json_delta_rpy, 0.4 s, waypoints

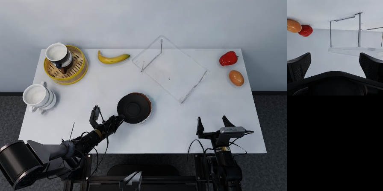R 180 -292 144, 95 2 -31, -4 100 -4, 100. L 198 104 82, 62 -60 -50, -36 35 -87, 24. Camera -6 -1 881, 37 0 -93, 0 -100 0

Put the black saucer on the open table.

{"right": {"position": {"x": 0.0, "y": 0.0, "z": 0.1}}, "left": {"position": {"x": 5.9, "y": -6.0, "z": -2.3}, "rotation": {"roll": -0.5, "pitch": -0.9, "yaw": 0.2}}}
